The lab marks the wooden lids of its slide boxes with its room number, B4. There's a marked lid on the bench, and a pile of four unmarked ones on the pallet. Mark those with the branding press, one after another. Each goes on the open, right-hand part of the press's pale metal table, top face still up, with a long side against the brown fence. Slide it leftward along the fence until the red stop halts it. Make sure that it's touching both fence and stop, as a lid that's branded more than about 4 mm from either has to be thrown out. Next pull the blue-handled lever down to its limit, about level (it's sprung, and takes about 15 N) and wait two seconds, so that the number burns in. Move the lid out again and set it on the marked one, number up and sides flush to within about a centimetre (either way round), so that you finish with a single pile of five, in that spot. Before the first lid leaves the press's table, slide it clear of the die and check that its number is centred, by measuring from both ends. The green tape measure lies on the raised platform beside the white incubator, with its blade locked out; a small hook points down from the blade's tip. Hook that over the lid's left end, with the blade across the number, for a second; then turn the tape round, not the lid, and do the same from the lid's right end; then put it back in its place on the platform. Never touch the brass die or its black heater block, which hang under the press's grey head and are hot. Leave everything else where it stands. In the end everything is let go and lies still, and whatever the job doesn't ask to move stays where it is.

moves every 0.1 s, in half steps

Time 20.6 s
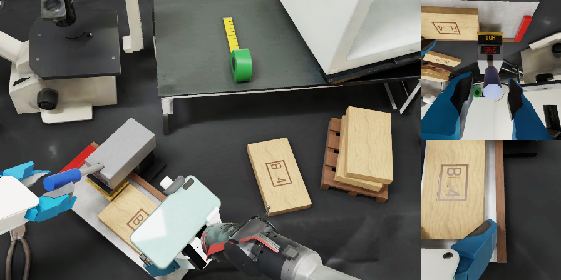C559 R497724326459584535564499577097 L450681342543568559419500559040

R558488407502496504490 L500498510
R540498430504496505490 L500498510
R525508452502496504490 L500498510
R511506473502496504490 L498498511
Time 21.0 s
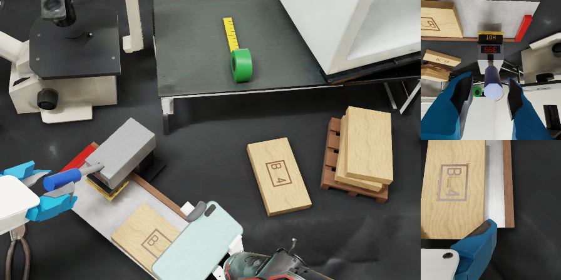C559 R503724317457583536564499577097 L451681342543568559419500559040

R507504478 L499498509
R507504478 L498500506
R507504478 L499500504
R507504478 L498500503
R507504478
R507504478
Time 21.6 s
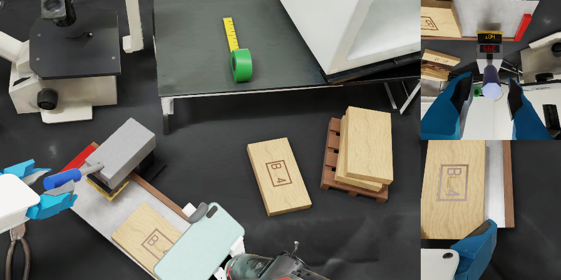C559 R503724317457582537564499577097 L450681342543568559419500559040

R507506478
R505504482
R505504486
R503504488
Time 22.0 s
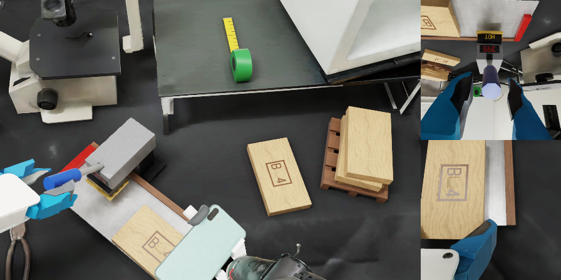C559 R504724316456582537563499577097 L450681343543568559419500559040

R503504488
R503504488
R503504488
R503504488
R503504488
R503504488
R503504488
R503504488
R502504489
R503504492
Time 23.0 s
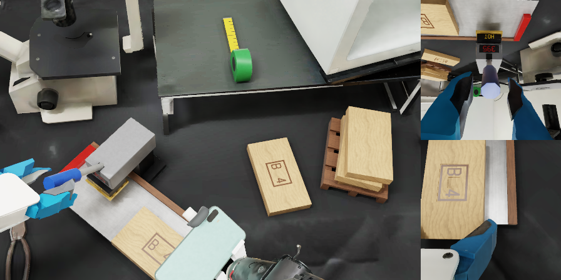C559 R504724315456582536563499578097 L450681343543568560419500559040

R503504495
R502504497
R502504497
R502504497
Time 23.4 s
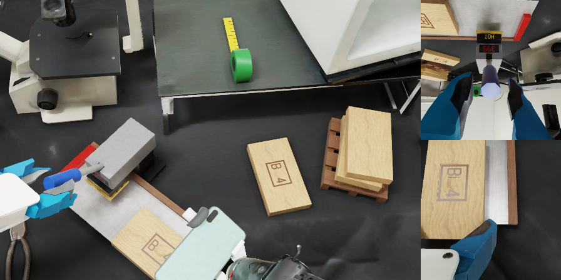C559 R504724315456582536562499578097 L450681343543568560419500559040

R502504497498500499527
R502504497498500499527
R502504497498500499520
hold
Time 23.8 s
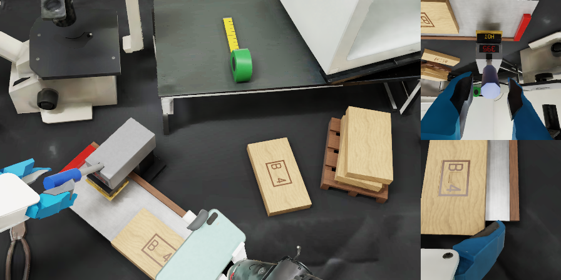C559 R505725314457583535562499579123 L450681343543568560419500559040

R497496505
R496494507
R496496507
R503476502
R509458497502504504500
R515426510504506505500
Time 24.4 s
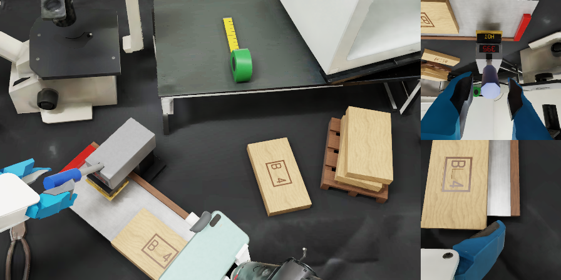C559 R506722312457584534561499579124 L450681343543568560419500559040

R515400525506512506500
R523390562507518507500
R534394593508524506500
R544404614508528506500
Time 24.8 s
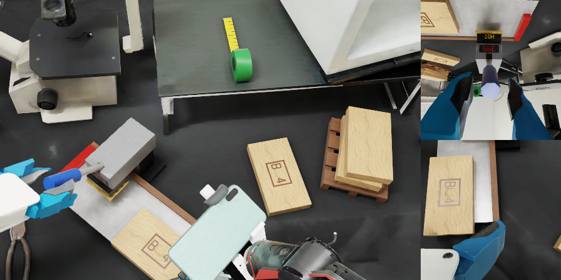C559 R510706321459582540568498573124 L450681343543568560419500559040

R545412620508530506500
R546424625508534506490
R546434628508536506490
R547442633507538507483
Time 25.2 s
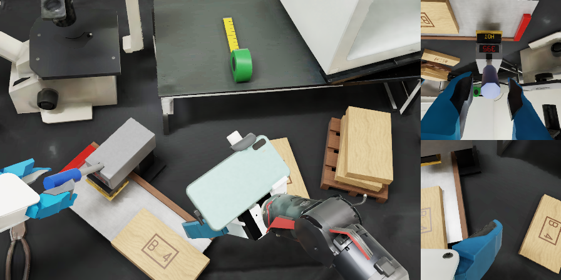C559 R517694339464578550580498561111 L450681343543568560419500559040

R549444637507538507488
R549446642510540507483
R551448643510540507488
R549450645510540507487
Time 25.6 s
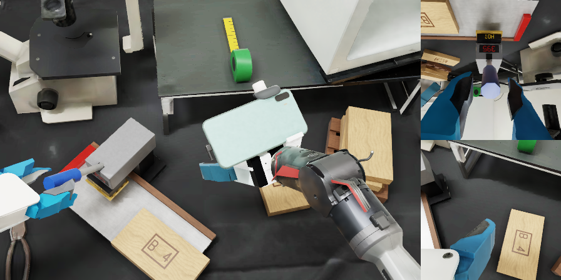C559 R523687361472575560590499544089 L450681343543568560419500559040

R550452647511538505491
R547456648509536504493
R544460648508534506500
R537470638508530506500
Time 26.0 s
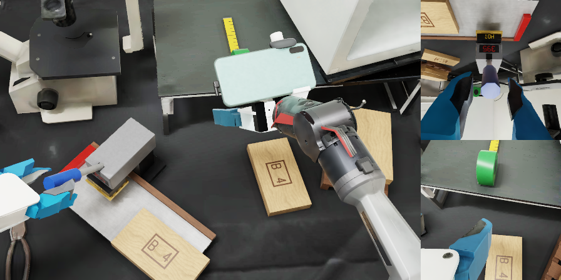C559 R528681383482572566596499527081 L450681343543568560419500559040

R530476627507526504500
R521484604508520503500
R518486584506516502500
R516488554504512501500
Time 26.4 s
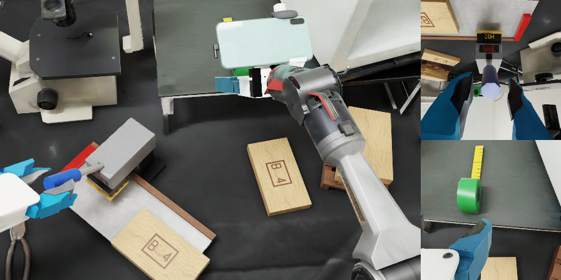C559 R529680398487571569598500519081 L450681343543568560419500559040

R518488534504508501500
R517490521503506502500
R517488518504506501500
R515488517504506501500
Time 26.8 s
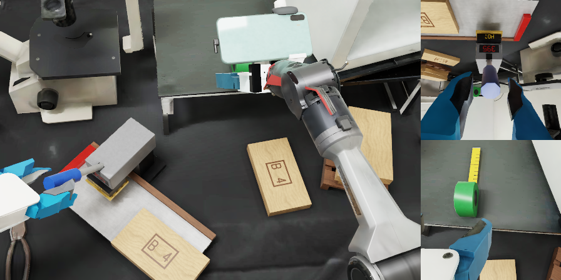C559 R530680399488571569598500518081 L450681343543568560419500559040

R513490516503506502500
R513490516503506502500
R512490518504504501500
R512488518504504501500
R512488518504504501500
R513488516504504501500
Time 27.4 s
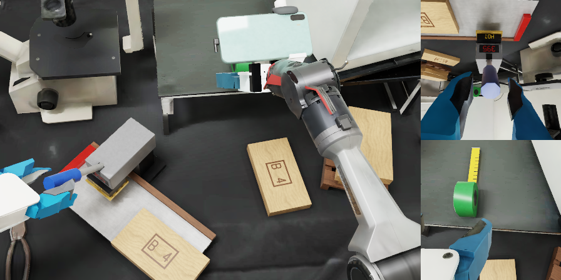C559 R530680399488571569598500518081 L450681343543568560419500559040

R513490516504504501500
R513490516504504501500
R513490516504504501500
R513490516504504501500
R513490516504504501500
R512490515504504501500
R508490513
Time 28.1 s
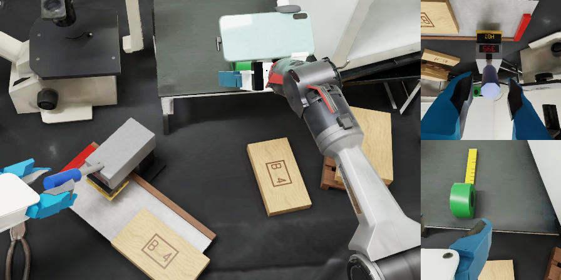C559 R531680400489571569599499516081 L450681343543568560419500559040

R503492509
R500494507
R500494507
R500494507
R500494507
R500494507
R500494507
R501494506
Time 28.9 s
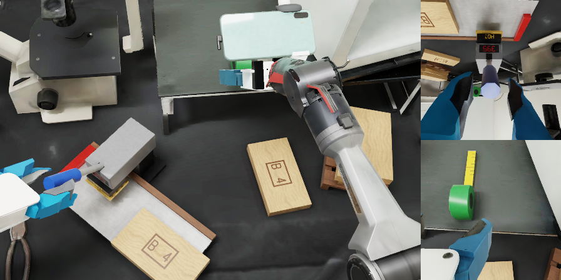C559 R531680401489571570599500516081 L450681343543568560419500559040

R499496504
hold
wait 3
R498506513502500501495
R495514528502500501495
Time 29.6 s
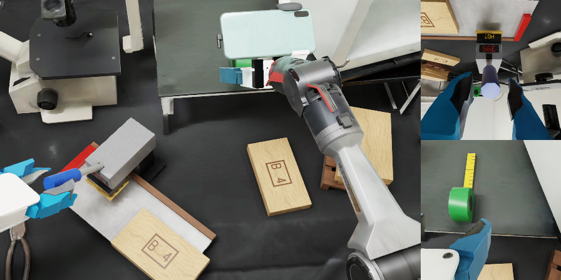C559 R531680402489570571599500516077 L450681343543568560419500559040

R494522537500500500490
R492526540499500502492
R492526540499500502490
R492524540500498500493
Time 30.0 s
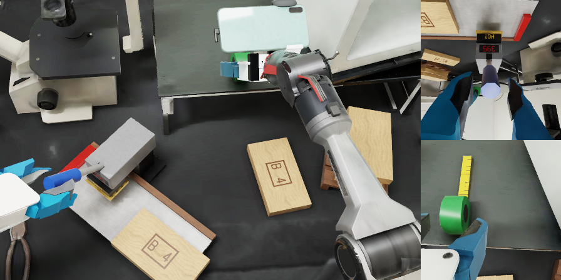C559 R531684410490570571599500515064 L450681343543568560419500559040

R490524539500498500491
R490522537500498500493
R492514523
R493506510
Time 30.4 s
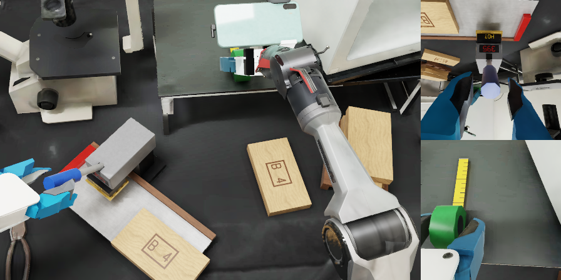C559 R530688415490570571599499514056 L450681343543568560419500559040

R496500499499498502495
R495498497499498502495
R495500497499498502490
R496500495499498502490
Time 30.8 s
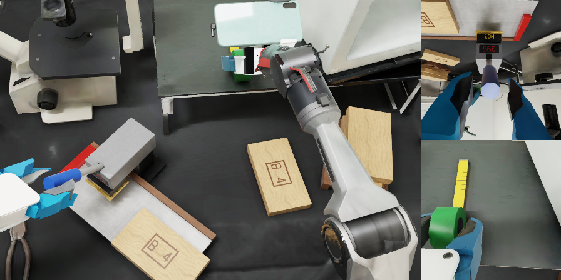C559 R530688416490570571599499515045 L450681343543568560419500559040

R496500495499498502490
R496500495499498502490
R496500495499498502490
R496502495499498502490
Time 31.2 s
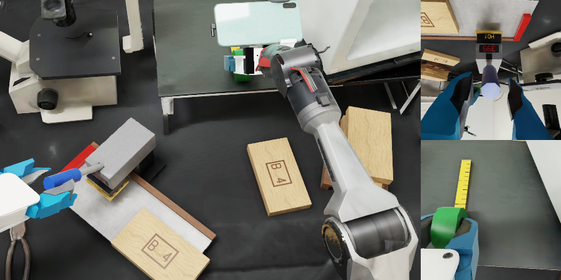C559 R530688416489570571599500515031 L450681343543568560419500559040

R498502496497500501490
R498500496497500501490
R499500494498500499495
R499502494498500499495
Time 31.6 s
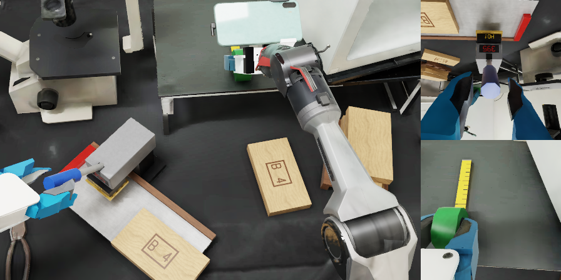C559 R530688416489570571599500515031 L450681343543568560419500559040

R500488478498498499495
R500476461497498501505
R495464429
R489452406
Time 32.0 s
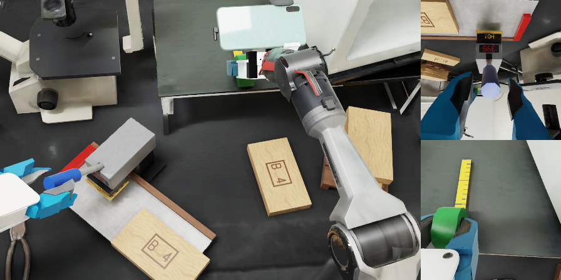C559 R531687410490571569599500515031 L450681343543568560419500559040

R479450382502492501500
R467450367503486499500
R461464358503476499500
R458472358504470501500
